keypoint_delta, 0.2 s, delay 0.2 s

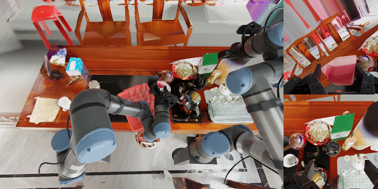R 419 570 510, 1 87 49, 100 0 -1, 87. L 97 747 473, 5 19 98, 84 53 -14, 63. Camera 1745, -2 88 48, 100 2 0

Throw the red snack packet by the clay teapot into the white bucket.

L529589364556492473575496505
